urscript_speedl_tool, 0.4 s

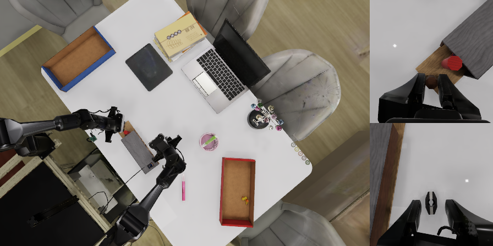R -103 1037 -6, -33 87 38, 74 -1 67, 37. L -301 1029 74, 40 91 -5, -15 1 -99, 18. Camera 1063, 0 100 9, 100 0 0

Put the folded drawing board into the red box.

speedl(in_tool([-0.008, -0.001, 0.014, 0.01, 0.00, -0.01]), a=5) # right
rq_move(166) # right
speedl(in_tool([0.000, 0.000, 0.000, 0.00, 0.00, 0.00]), a=5) # left
rq_move(245) # left
